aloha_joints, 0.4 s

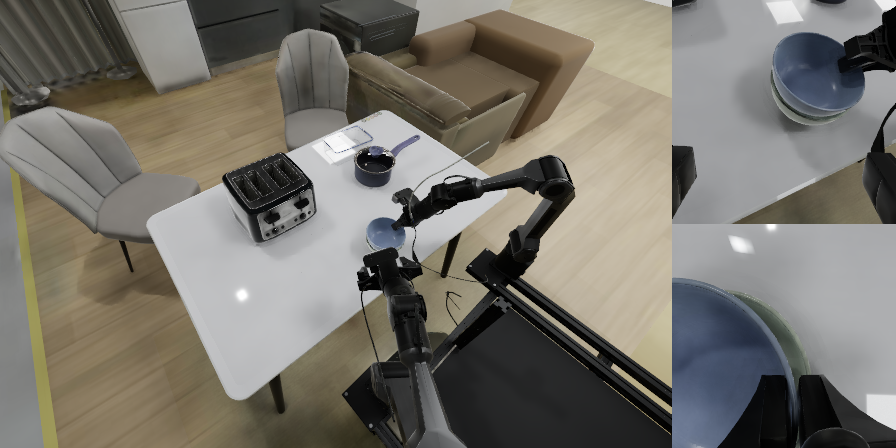R joints 40 94 -60 -13 32 57, 311 -71 81, 39 16 -90, -5 -98 -20, 3. L joints -37 48 -35 1 32 -19, 194 139 198, 63 -48 -61, -47 -86 18, 87. Camera -25 486 893, 47 -39 -79, -64 -77 0
[-0.649, 0.835, -0.616, 0.019, 0.561, -0.328, 0.99, 0.697, 1.640, -1.047, -0.219, 0.562, 0.987, 0.04]

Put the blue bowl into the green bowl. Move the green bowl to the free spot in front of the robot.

[-0.649, 0.835, -0.616, 0.019, 0.561, -0.328, 1.00, 0.693, 1.666, -1.027, -0.237, 0.533, 1.010, 0.00]
